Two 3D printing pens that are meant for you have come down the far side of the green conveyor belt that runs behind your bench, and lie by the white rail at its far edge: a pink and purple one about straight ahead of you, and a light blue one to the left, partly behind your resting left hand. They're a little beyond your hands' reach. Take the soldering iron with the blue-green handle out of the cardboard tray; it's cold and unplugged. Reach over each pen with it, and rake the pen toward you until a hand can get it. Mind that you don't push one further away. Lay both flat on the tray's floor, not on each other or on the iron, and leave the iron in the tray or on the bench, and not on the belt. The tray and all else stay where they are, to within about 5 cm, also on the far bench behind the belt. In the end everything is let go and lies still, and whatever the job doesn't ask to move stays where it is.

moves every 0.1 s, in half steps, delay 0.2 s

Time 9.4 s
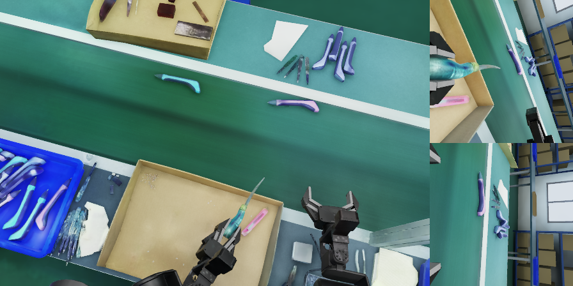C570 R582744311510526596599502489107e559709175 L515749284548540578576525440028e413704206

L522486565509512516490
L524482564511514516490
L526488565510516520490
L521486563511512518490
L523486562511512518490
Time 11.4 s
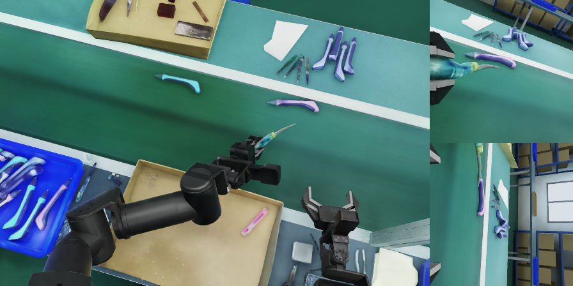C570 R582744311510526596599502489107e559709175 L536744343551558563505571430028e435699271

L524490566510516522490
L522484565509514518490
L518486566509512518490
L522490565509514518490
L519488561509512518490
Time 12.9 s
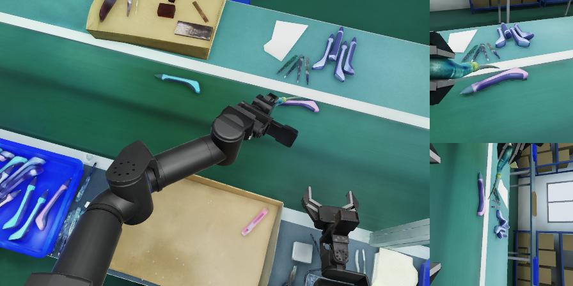C570 R582744311510526596599502489107e559709175 L546741374544567560464574444028e459679288

L504494513
L502494508
L501496504
L502496501
L502496501
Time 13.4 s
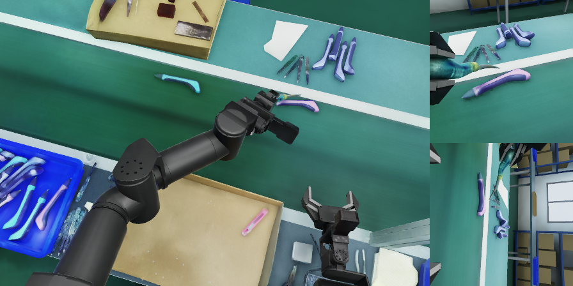C570 R582744311510526596599502489107e559709175 L547741376543567560461574445028e463677288

L502496501e498490507
Le498492507
L497496503
L496502501
L498504499
hold
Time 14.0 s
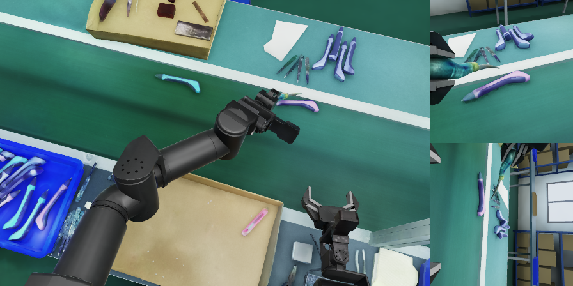C570 R582744311510526596599502489107e559709175 L547740377543567561461575446028e463676289

hold
hold
hold
hold
hold
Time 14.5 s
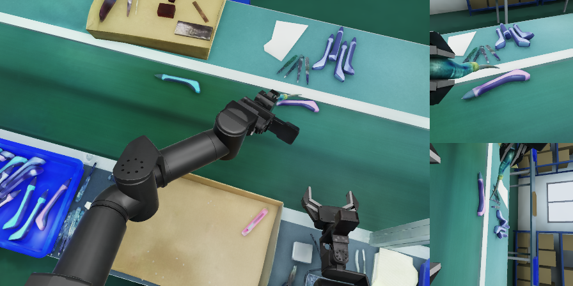C570 R582744311510526596599502489107e559709175 L547741376543567560461574446028e463676289

hold
L504508501
L507516502
L506524498
L501528498
L500530492
L501526489
L500518484
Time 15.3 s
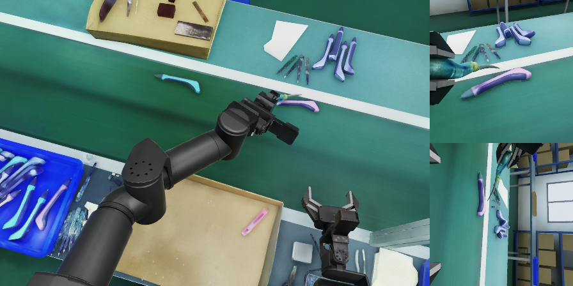C570 R582744311510526596599502489107e559709175 L548744377543566561461575446028e467676288

L497512476
L497510466
L497508459
L514508469
L528508482
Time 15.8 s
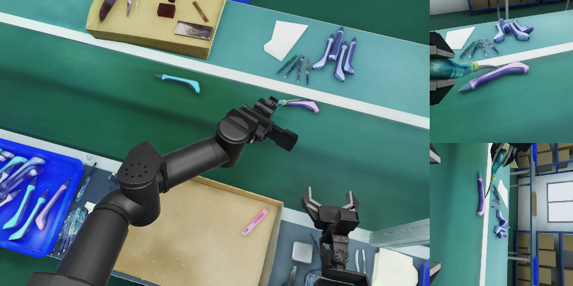C570 R582744311510526596599502489107e559709175 L547746373543566561462575446028e463679287

L520506459
L503504435
L496510447
L497512443e467510501
L494508431e463512500
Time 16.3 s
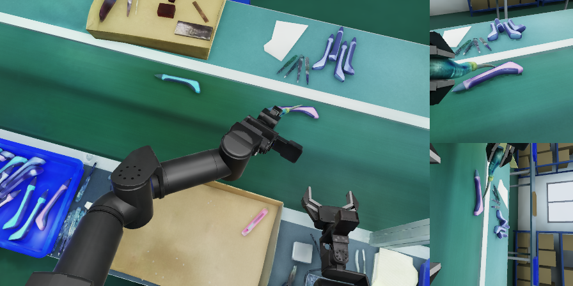C570 R582744311510526596599502489107e559709175 L550746365543566562462575446028e459681286

L498506447
L499508444
L492508432
L497510443
L497510443
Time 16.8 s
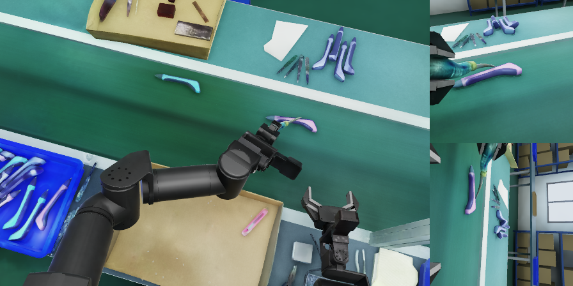C570 R582744311510526596599502489107e559709175 L548746352543566562462575446028e452684286

L491510430
L496512441
L496512441
L491512428
L496514441
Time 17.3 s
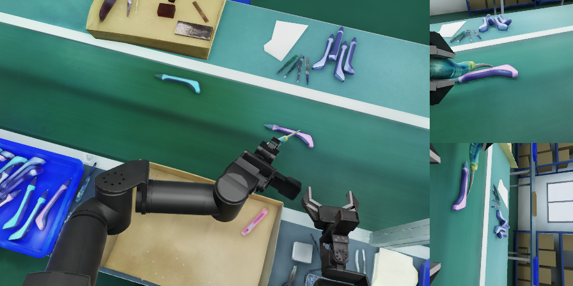C570 R582744311510526596599502489107e559709175 L547746340543565562462576447028e447687284

L496514439
L491512428
L496514439
L499514457494504502490
L494514462
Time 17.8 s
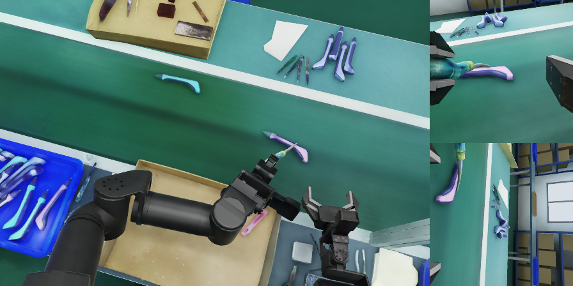C570 R582744311510526596599502489107e559709175 L545746327543565562462576447028e445690282

L496500478
L499486496
L501446512
L504410522
L507432519
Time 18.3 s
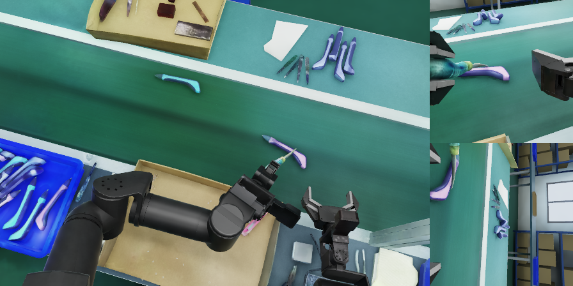C570 R582744311510526596599502489107e559709175 L544743323543568560460574445028e444689282

L505474509
hold
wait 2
L480500516500494500490
L460498534498490501490
L446494546496488501490
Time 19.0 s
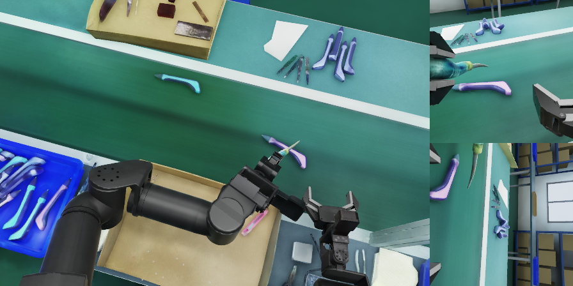C570 R582744311510526596599502489107e559709175 L544733326543567560461574445028e443684286

L447494548496488501490
L449492547498488501490
L449492547498488501490
L447490550498488499490
L446490552498486499490
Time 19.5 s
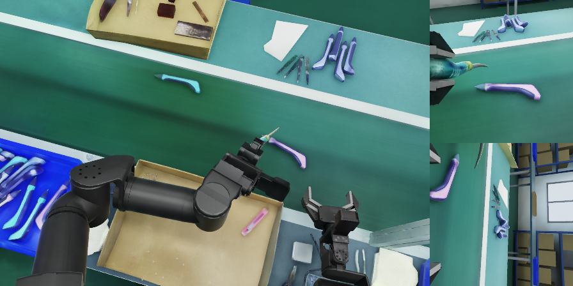C570 R582744311510526596599502489107e559709175 L531733336536569563466572440028e436682287

L467494532498492501490
L468498527498492501490
L457496539496490501490
L442492553496486501490
L465492532498492501490
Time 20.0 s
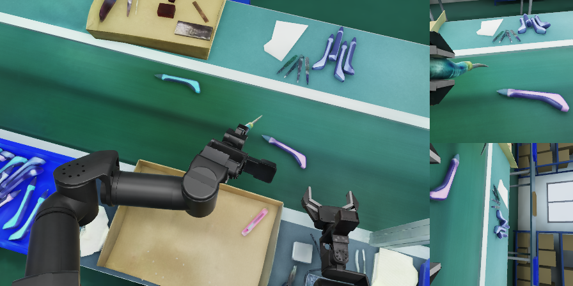C570 R582744311510526596599502489107e559709175 L520732346530571564471571435028e430680288

L467492532500492500490
L457494539498490501490
L442492553498486501490
L466494534498492499490
L467494532498492499490
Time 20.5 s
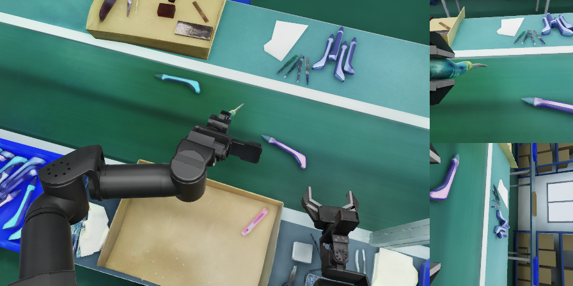C570 R582744311510526596599502489107e559709175 L508731356523573565477569431028e425678288

L457494539498490501490
L442492551498486501490
L466492534498492501490
L466492534498492501490
L457494541498490501490
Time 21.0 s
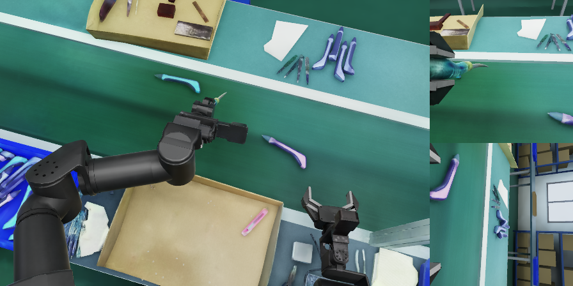C570 R582744311510526596599502489107e559709175 L497730365517574565483567428028e421676288

L442492553498486501490
L465492532498492501490
L465492532498492501490
L457494541498490501490e498498501
L445490548498488501490e498496501
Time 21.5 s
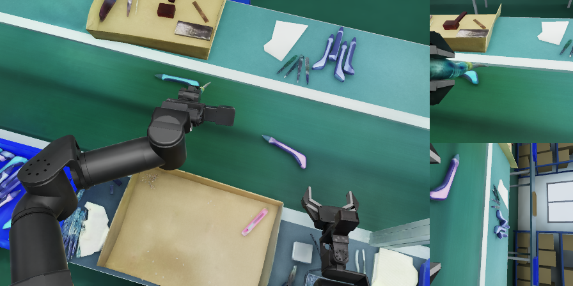C570 R582744311510526596599502489107e559709175 L487730374511576564488565425028e420674289

L463494531498492501490
L471498524498492501490
L476496525499494498490
L476494525499494498490
L479494522
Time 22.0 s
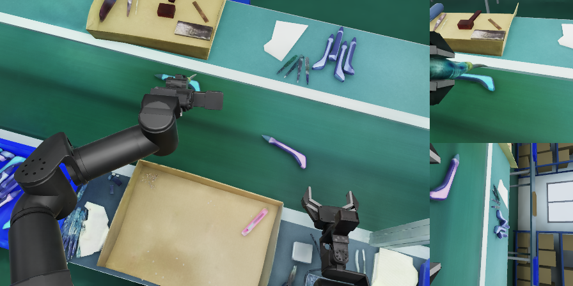C570 R582744311510526596599502489107e559709175 L478729382506577563493564423028e419673289

L484494517500496500490
L487494514
L489496511500496500490
L491496511
L492496510498498499490
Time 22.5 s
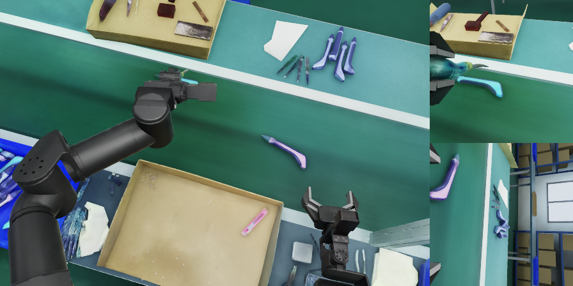C570 R582744311510526596599502489107e559709175 L473728386503577563496564423028e419672290

L491496513498498499490
L496494509
L501496504
L504498501
L504498501
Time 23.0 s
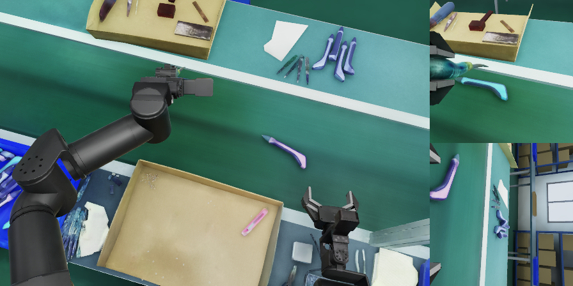C570 R582744311510526596599502489107e559709175 L470728388502578563497563422028e420671290

L504498501
L502498501
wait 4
L502528501
L504558505
L500568500
L497552497
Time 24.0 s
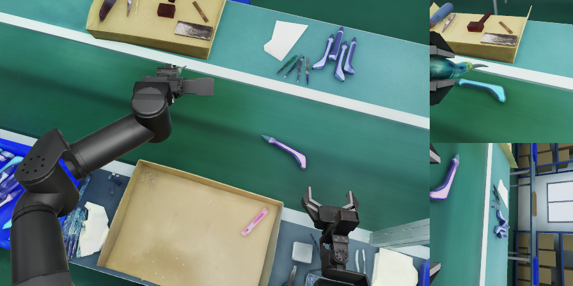C570 R582744311510526596599502489107e559709175 L471730390503577563498563423028e421672290

L497534497
L498528494
L498524494
L494516487
L493512481
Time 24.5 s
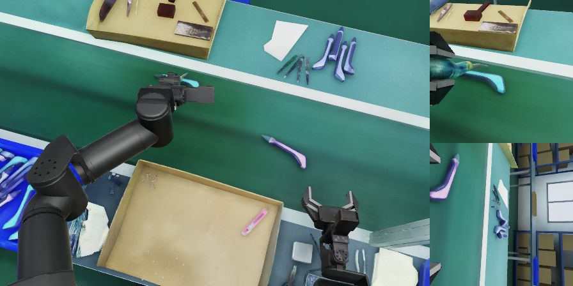C570 R582744311510526596599502489107e559709175 L471740389502578563498563422028e423676289

L487508468
L484506459
L478504444
L475506432
L480508443
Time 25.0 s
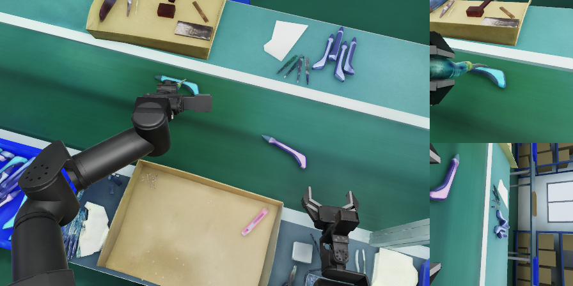C570 R582744311510526596599502489107e559709175 L469741383503578563498563422028e418677286

L482508441
L477508432
L480510441
L482510441
L477508432
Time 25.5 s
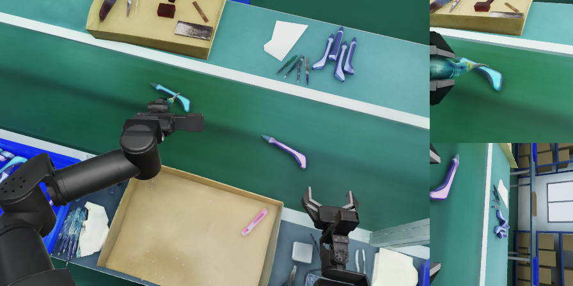C570 R582744311510526596599502489107e559709175 L464741368503577564498564423028e407678279

L480510441
L479510439
L477508430
L480508441
L481508439
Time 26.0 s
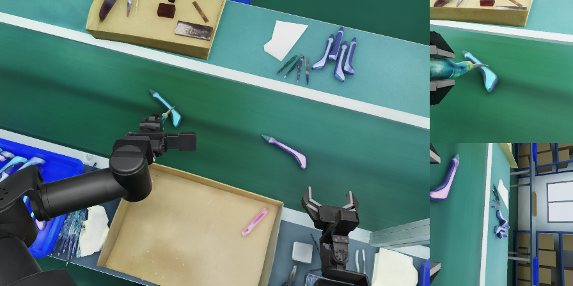C570 R582744311510526596599502489107e559709175 L459741355503577564498564423028e399677273

L477506432
L480508441
L486508458e484506473
L487504468e487508477
L494492485
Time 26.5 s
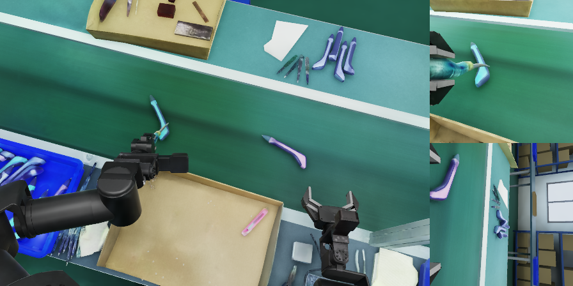C570 R582744311510526596599502489107e559709175 L455742341503578563497563422028e392676267

L499478504
L503436520
L505406526
L506430521
L503474510
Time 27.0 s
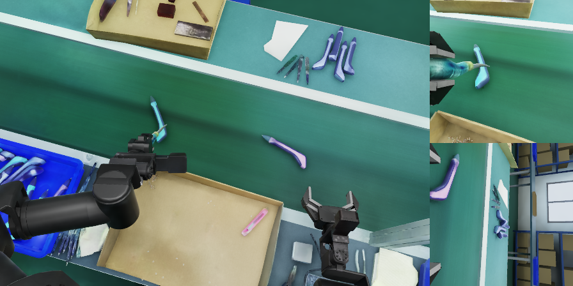C570 R582744311510526596599502489107e559709175 L455734340502579561498561421028e390674266

L497502497
L497502497
L497502497
hold
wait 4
L506504478503494489490
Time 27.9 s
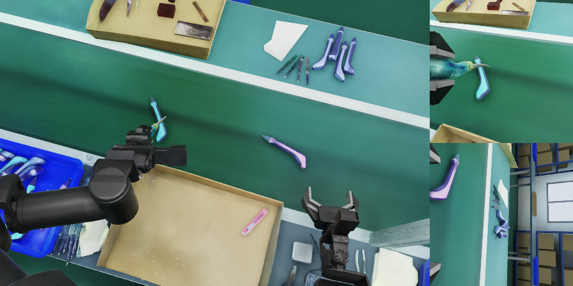C570 R582744311510526596599502489107e559709175 L455728342503578563498563422028e390672267

L513510455506488476490
L518518437504488468490
L515518434503486466490
L514516432503486466490
L516518429503486466490
L514518430503484466490
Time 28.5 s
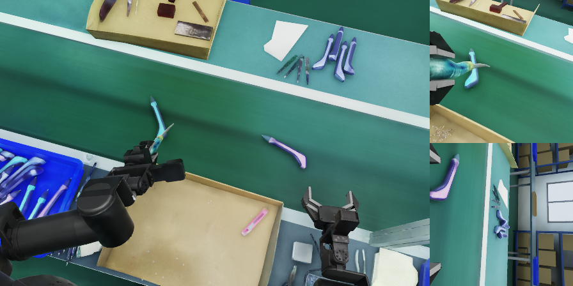C570 R582744311510526596599502489107e559709175 L458730331513572568520565427028e388681253

L512520430503484466490
L512518430503486466490
L511520428503486466490
L510520431503484466490e519496364
L510520431501484466490e523486373
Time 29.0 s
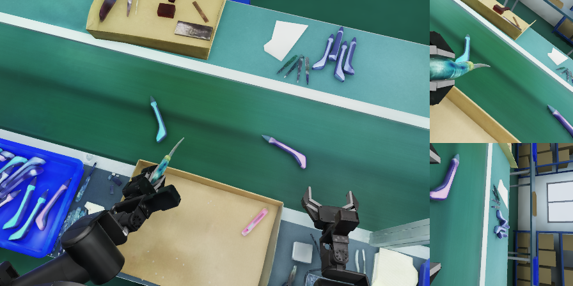C570 R582744311510526596599502489107e559709175 L463733314526562574547559435028e388689223

L506520432502484468490
L508520431504484468490
L510522429503484466490
L510524429501484466490
L510524431502486468490
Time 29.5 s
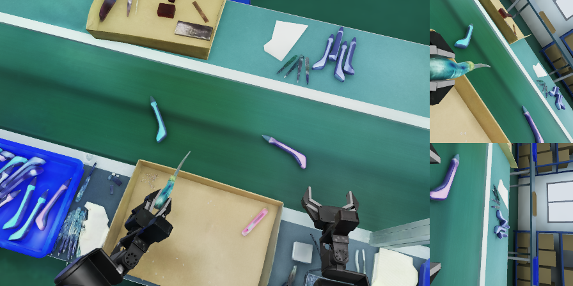C570 R582744311510526596599502489107e559709175 L467736298533548581571544445028e393685195

L512522430504486468490
L512522430503486466490
L514522430503486466490
L514528432503484466490
L514534432503484466490
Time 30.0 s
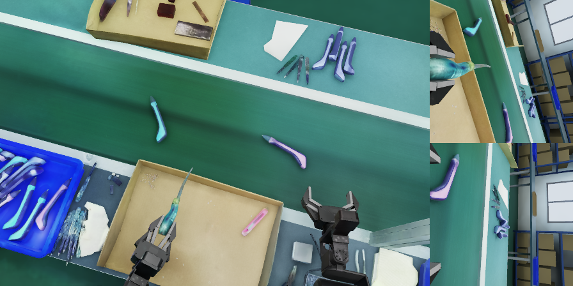C570 R582744311510526596599502489107e559709175 L471739282535533588588522457028e398679182

L511552449501490475490
L507566465502492483490
L506564478503492487490
L505568488500496492490
L502572499e519548540
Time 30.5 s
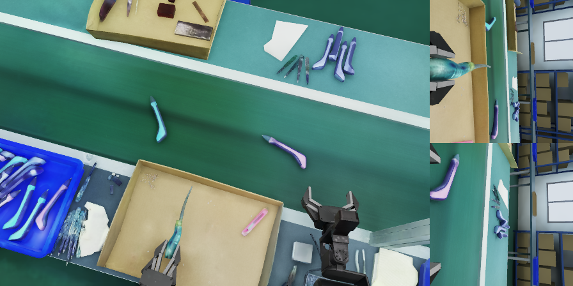C570 R582744311510526596599502489107e559709175 L473750268532523592594502466028e407685179

L500552506e507538540
L504536505
L501532504
L499530504
L501524504
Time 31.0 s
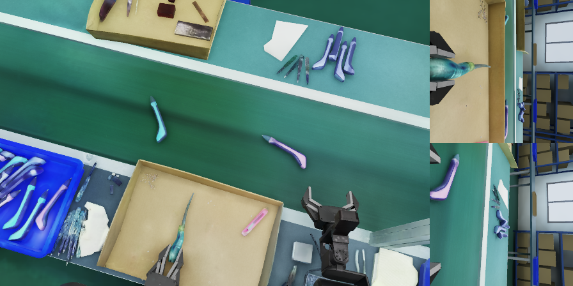C570 R582744311510526596599502489107e559709175 L474764267532522592594500467028e412693186

L501512504500500500523e499512519
L501502504500500500523e492506515
L501500504502500499520
L501500502501498498507
hold
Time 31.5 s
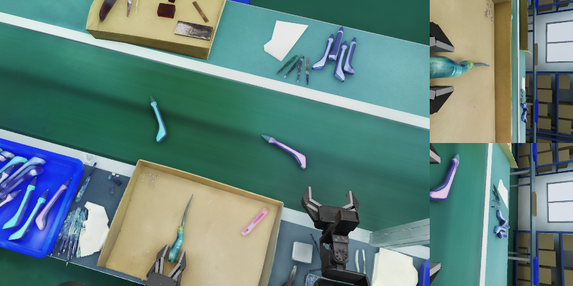C570 R582744311510526596599502489107e559709175 L474768267532522592594500467046e413696189

hold
hold
hold
L499474502
L499450504
L492424515
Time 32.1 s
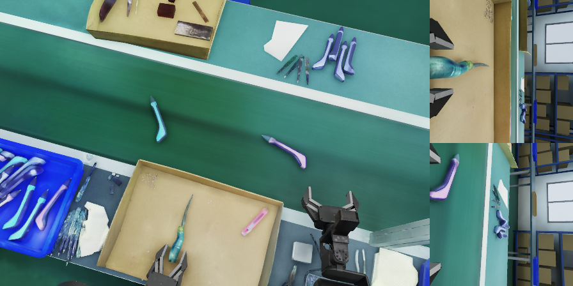C570 R582744311510526596599502489107e559709175 L474767268532522592595500467050e412696189

L484410525
L486440518
L495480504
L497502497
hold
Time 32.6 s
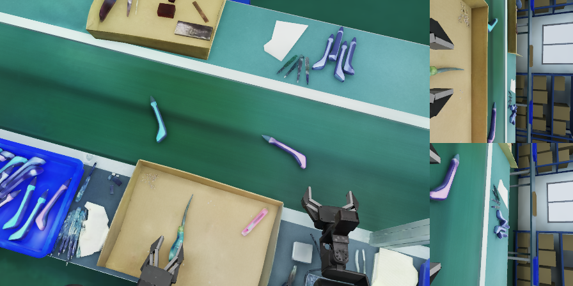C570 R582744311510526596599502489107e559709176 L472751272532521592595499468050e404688186

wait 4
R493506512494488493460 L496496524494496502510
R486512525486476487460 L492492548488492501510
R488510530486476485460e576492529 L491482567487490499507
R488508530488478487479e574490529 L490482571485488498500
R488510524491480488493 L493482566487488499500
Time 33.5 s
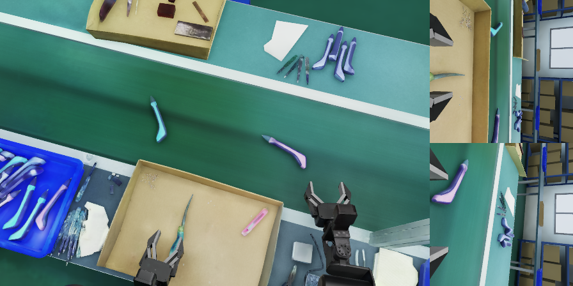C570 R580746313502532595600497499074e564709178 L471751277528528592596498472058e403688186

R487508522491482490500 L493482566489490499500
R489510522489480491500 L490484571487488499500
R490508524489482491500 L490482575487488499500
R492508523491482488500 L492482575487488499500
R487508522489480489500 L490486577487486499500
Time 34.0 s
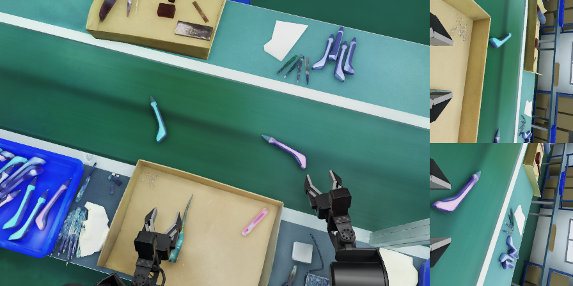C570 R577749319489542590598488517060e577707185 L468750294518541589598495482059e403691190

R492508523489482489500 L490484577489486499500
R490506525491482488500 L490486577489486499500
R488510524491480488500 L489490580487486499500
R489508522489480491500 L491490579487488499500
R492508523489482491500 L489490580489488499500
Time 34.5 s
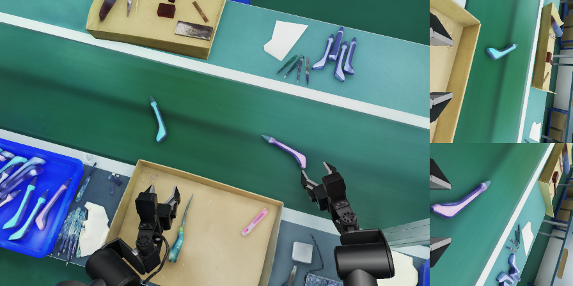C570 R574751324479552583592482535060e584705194 L465749311508554584600493495059e408699200

R492508525491482488500 L487496580487486499500
R492508523491482488500 L488496578487486499500
R492508523489482489500 L490496577487486499500
R492508523489480489500 L488502578485486500500
R492506523491480488500 L490504577487486499500e527512590
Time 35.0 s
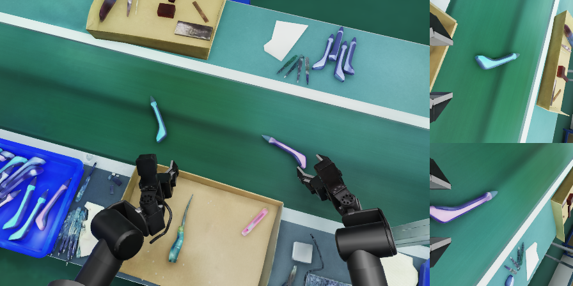C570 R571754329471562573583478552060e589702205 L463750328499565576600493507059e418708216

R492508523491482488500 L490506577487486497500e521504592
R490508524489482491500 L490510575485488500500
R490506524489482491500 L489508574485488500500
R490506525491480488500 L491512573485486500500
R488506526491480488500 L491516573485486500500
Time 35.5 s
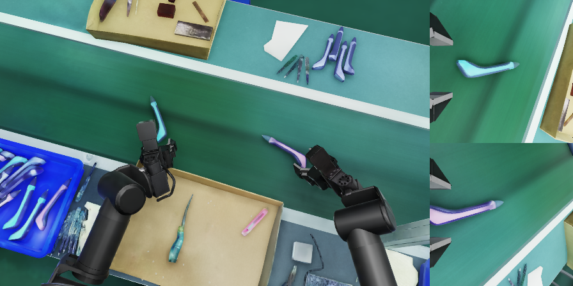C570 R569757334465572561571477567060e591698217 L459753345491576565598495519059e426711237

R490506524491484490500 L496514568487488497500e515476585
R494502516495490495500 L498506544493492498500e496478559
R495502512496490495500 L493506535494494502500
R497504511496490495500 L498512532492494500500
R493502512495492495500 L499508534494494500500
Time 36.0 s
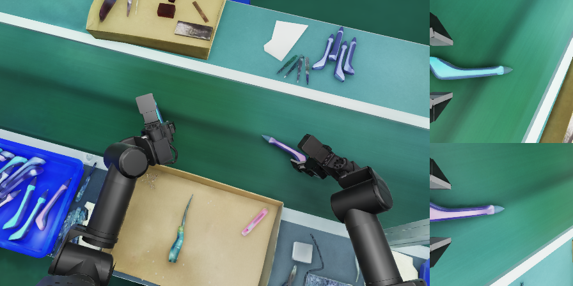C570 R567759338464578550559478578060e590694227 L457757359486582555596497529059e431707255

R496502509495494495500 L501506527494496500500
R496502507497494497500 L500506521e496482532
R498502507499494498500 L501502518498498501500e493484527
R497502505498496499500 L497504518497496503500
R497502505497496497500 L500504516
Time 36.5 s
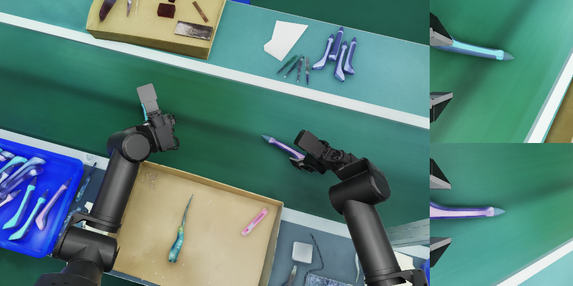C570 R566760340463581545553479582060e589692232 L457759365484585550594499533059e433703263

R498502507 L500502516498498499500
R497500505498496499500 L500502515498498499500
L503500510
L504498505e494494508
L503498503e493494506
